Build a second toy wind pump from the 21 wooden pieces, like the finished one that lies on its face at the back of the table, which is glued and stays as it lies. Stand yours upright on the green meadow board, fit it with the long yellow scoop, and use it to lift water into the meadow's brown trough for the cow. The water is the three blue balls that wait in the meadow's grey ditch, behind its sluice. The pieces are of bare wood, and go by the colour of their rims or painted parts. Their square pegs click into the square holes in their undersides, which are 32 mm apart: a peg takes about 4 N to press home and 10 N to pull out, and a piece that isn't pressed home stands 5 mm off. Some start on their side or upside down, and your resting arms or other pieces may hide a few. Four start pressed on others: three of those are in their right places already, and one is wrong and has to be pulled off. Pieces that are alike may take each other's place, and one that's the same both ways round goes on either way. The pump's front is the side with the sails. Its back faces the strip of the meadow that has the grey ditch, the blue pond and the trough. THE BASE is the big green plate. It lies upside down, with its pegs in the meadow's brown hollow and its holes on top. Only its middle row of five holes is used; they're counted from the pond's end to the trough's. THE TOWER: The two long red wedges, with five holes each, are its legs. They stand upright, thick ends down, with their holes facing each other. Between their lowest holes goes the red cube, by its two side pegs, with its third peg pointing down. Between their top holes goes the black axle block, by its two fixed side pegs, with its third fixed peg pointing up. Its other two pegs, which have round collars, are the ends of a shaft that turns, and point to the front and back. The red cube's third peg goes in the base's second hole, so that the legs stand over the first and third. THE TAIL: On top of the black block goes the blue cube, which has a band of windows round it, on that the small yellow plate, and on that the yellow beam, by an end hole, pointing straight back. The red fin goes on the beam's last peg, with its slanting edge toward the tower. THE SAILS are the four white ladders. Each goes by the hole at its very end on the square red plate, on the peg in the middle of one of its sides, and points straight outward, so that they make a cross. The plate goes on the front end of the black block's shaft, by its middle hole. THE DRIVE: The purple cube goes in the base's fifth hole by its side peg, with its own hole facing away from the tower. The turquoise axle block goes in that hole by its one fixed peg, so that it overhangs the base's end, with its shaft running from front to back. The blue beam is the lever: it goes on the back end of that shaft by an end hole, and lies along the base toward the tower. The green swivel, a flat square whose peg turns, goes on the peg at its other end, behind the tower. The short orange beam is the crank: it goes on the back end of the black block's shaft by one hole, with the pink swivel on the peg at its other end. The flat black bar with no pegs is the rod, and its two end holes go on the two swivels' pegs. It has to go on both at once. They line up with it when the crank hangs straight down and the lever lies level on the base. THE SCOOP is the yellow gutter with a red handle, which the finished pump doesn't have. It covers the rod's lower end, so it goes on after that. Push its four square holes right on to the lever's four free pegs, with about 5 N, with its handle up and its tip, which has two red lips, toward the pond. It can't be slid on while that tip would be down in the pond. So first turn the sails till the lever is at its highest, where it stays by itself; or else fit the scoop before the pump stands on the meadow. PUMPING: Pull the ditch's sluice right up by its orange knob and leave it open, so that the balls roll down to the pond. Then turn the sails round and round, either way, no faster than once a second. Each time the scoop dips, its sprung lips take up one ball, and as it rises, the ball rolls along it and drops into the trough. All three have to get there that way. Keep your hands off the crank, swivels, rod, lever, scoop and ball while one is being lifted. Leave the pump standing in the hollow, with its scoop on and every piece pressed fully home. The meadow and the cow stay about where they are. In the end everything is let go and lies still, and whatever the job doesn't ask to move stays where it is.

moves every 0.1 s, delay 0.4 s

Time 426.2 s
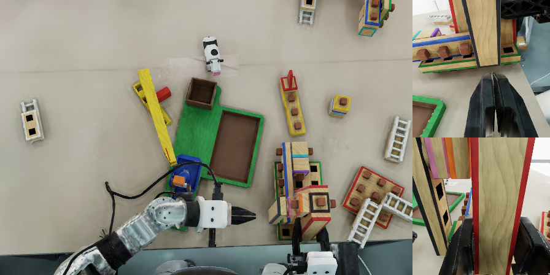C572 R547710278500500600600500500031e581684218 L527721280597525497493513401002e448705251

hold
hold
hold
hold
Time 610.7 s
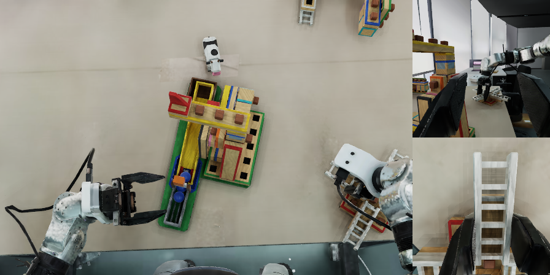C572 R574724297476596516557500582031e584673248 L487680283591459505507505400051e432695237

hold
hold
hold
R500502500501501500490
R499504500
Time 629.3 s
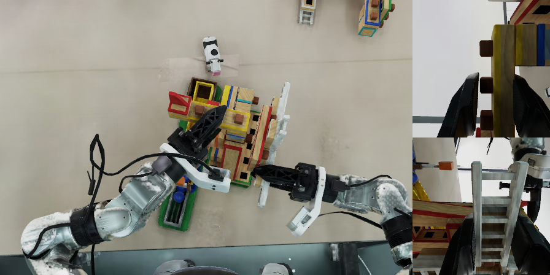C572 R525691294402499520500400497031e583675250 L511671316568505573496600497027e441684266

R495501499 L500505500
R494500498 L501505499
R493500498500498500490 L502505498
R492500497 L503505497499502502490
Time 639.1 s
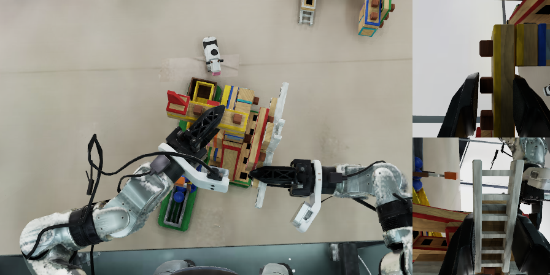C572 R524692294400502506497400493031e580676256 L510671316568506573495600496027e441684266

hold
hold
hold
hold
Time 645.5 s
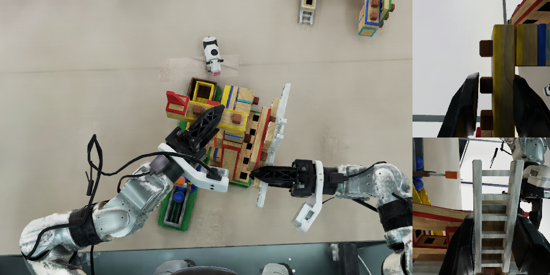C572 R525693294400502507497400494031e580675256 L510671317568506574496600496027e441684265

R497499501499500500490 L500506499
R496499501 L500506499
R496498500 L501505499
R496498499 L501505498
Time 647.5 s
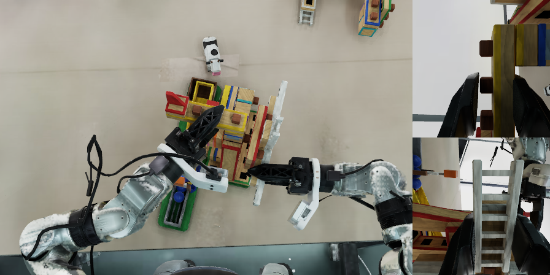C572 R523693294400502507497400493031e580676256 L510671316567505574496600496027e441684265

R498494499 L503505497
R498495501 L502505498
R498496502 L501505498498501501490
R498498503 L501505499
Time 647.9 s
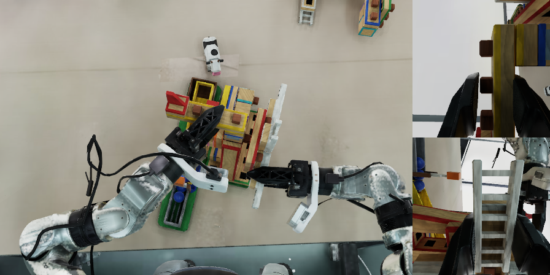C572 R523693293400503508496400493031e580676256 L510671316568505574496600496027e441684265

R497499503 L501505500498500502490
R497500502 L501505499
L500505500
L500505499
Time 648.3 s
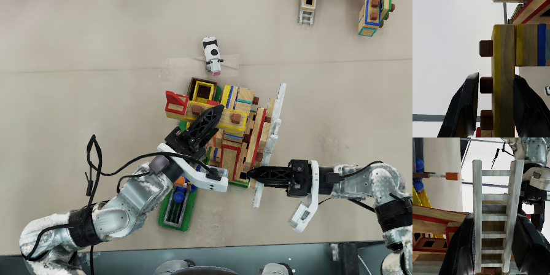C572 R523693294400503507497400494031e580676256 L510671317567505574496600496027e441684265

L500505499
L500504499
L500504499
L500505500
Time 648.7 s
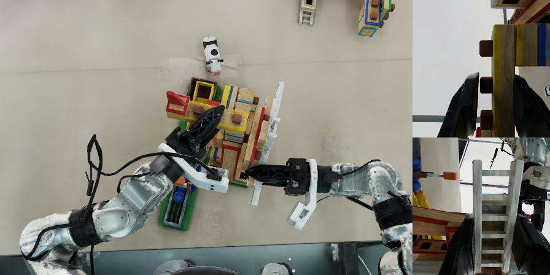C572 R522693294400502506498400494031e579676257 L510671316568505573496600496027e441684265

L500505499
R499499500499500500490 L501505499
R497499500 L501506498497501501490
R496498499 L502506497498501501490
R495498498499499501490 L504506496498502502490
R495499498 L504506495498503502490
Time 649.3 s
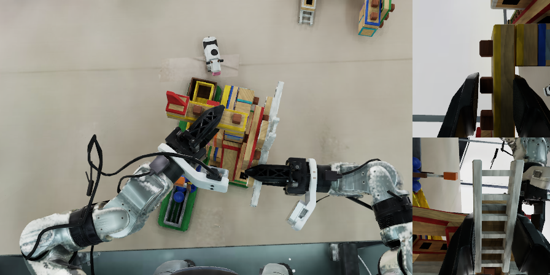C572 R522693294400502506497400494031e579676257 L510671317567505574496600496027e441684265

R494498498 L505505495498503502490
R494499498 L505505495498503502490
R495499498 L505505495498503502490
R496499498 L504505495498502502490
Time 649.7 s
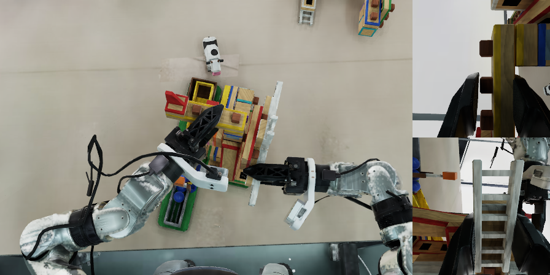C572 R521692294400502507497400495031e579676257 L510671317567505574497600496027e441684265

R497499498 L504505495498502502490
R497499497 L504505495498503502490
R498499497 L505505495498503502490
R497499497 L505505495498503502490
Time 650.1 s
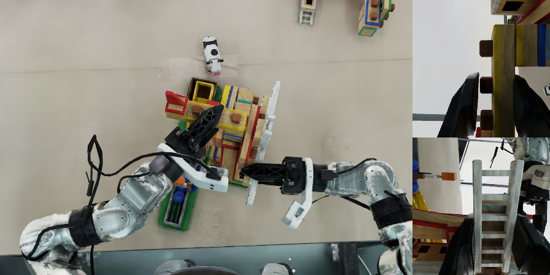C572 R520692295400502507497400495031e579676257 L510671317567505574497600496027e441684265

R498499498 L505505495498503502490
R498499498 L505505495498503502490
R498499498 L505505495498503502490
R498499498 L505505495498503502490
R498499498 L505505495498503502490
R499499498 L503503497499502501490
R500500499 L502502500499500501490
R501500500500500500490 L500501501
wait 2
L501502499
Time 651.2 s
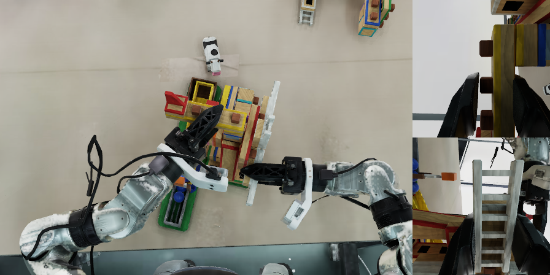C572 R520692295400502507498400495031e579676257 L510671317567505574497600496027e441684265

L501502499
L501503499
L501502499
L501502499
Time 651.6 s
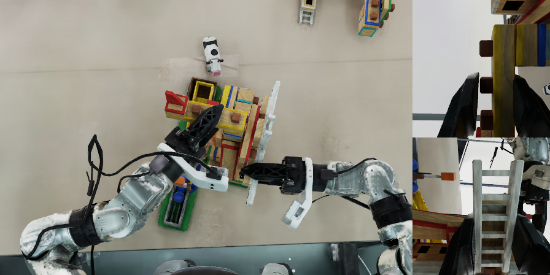C572 R520692295400502507498400495031e579676257 L510671317567506574497600495027e441684265

L501502500
R500500500500500500521 L501502500
R500500500500500500521 L501502500
R500500500500500500516 L501502499
L500502500
L500502500
L500503500
L500502500
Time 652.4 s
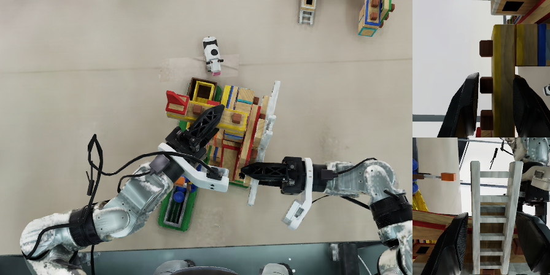C572 R520692294400502506498400495049e579676257 L510671317567506574496600495027e441684265

L500502500
L500502500
L500503500
L500503500
L500502500
L500502500
L500502500
L500502500
L500502500499500501529
L500502500499500501529
L500500500500500500522
L499492501502499498500
L500491500503499498500
L500492500503500498500
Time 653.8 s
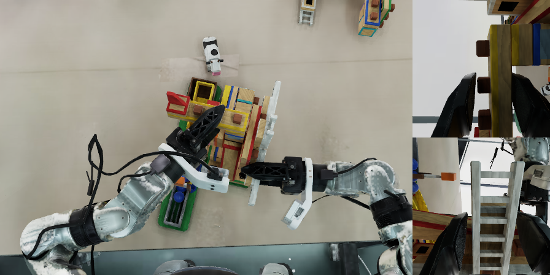C572 R520692294400502507497400495050e579676257 L510673316568509573494600493042e441684265

L502494498503501498500
R511500499 L491496487
R521500498 L480498478
R518502498 L484498481
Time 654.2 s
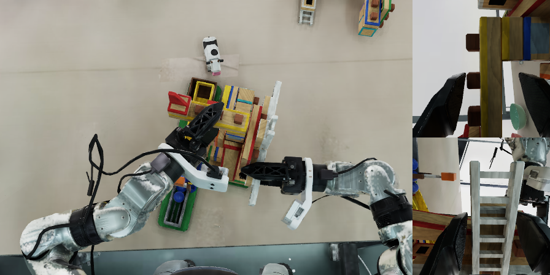C572 R520692294400502507497400495050e579676257 L510674317566511574494599491055e441684265

R517503498497502500500 L482496483498500496500
R518503497494503501500 L474498484496498493500
R519503497493503501500 L470499483495497493500
R516502497490503502500 L470494489494497488500
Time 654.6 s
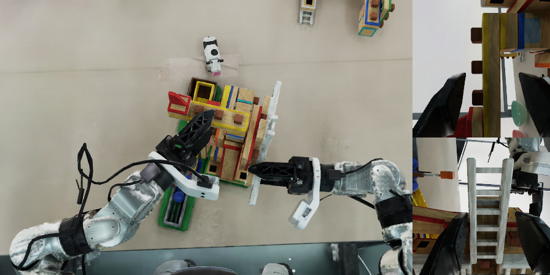C572 R523691294400501506499400495050e579675257 L506673314566509574494600493055e437684262

R514502497487504503500 L467493495492495485500
R512501497484505505500 L465493502490493483500
R510502496484505505500 L465491506490492482500e498511477
R509502497484506505500e503490495 L466493509490492482500e501514483
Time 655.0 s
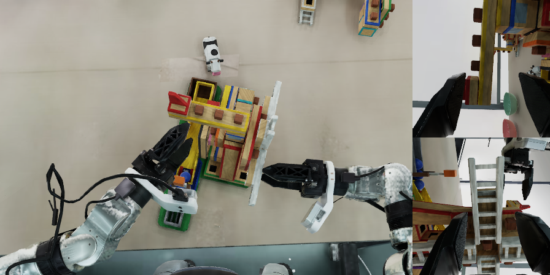C572 R530692293400500509500400501050e581674255 L496673308564509576502599487055e430684250

R508503497484506505500e503489496 L466497509489492483500
R507503497483506505500 L466500509488492484500
R506503496483505506500 L467502508487492483500
R506503496483505505500 L467505507486492482500
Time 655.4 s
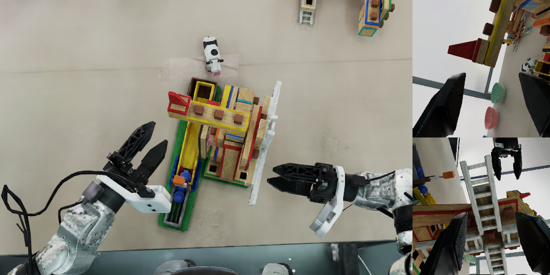C572 R533691292401497514506401515050e581673254 L485672307559506580521595477055e427685241

R505503496483505505500 L468508505486492483500
R506502497483506505500 L470511502486492483500
R506502497483505505500 L472513499486492483500
R506502497483505505500 L474516496486492483500
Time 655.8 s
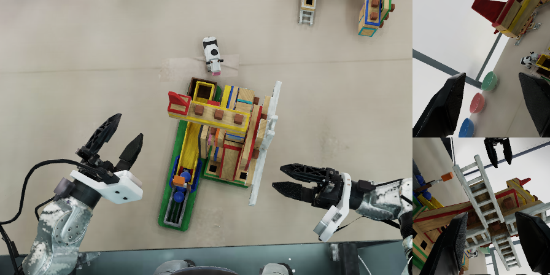C572 R535691291403494522513406533050e582670252 L474671310552505585543585469055e428689237

R506502496483506505500 L475518494486492483500
R506502496483506505500 L477521491486492483500
R506502497483506505500 L480521489486493483500e503504482
R505501498483506505500 L481522488486493483500e503503481
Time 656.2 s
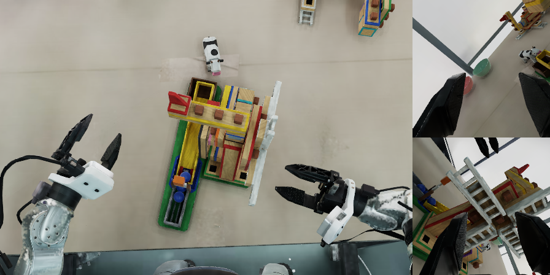C572 R536690290405493529521415548050e583667251 L464673311545507589563568463055e430693233

R505500498483506505500 L481522488486493483500
R504497500483506505500 L481523487486492483500
R503495502483506505500 L481524487486493483500
R503498501488505503500 L488517491490495489500
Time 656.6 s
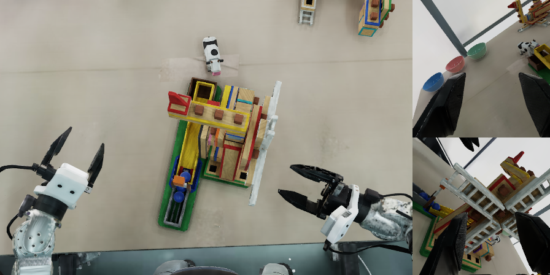C572 R538689289407494536529426561050e584664249 L455679308537512592580546462055e432696228

R499496503490504502500 L491515493492497491500
R496494504491502501500 L493515493492497492500
R496491505492503502500 L492516493492497492500
R497496503492502502500 L494513494493498494500
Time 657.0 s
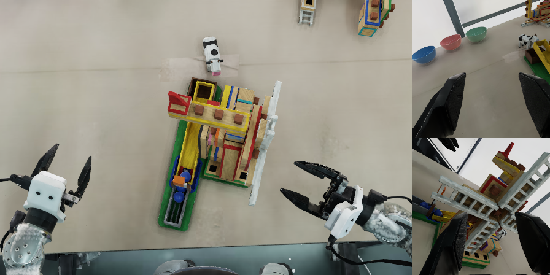C572 R538685289410495543537441571050e584659247 L448685303531518593592521466055e434698222

R496499502494502501500 L495512495494498495500
R494501502496501500500 L497511495495499496500
R493503501497501499500 L497511495495499496500e499496491
R493502502 L497510495495499496500e498495492
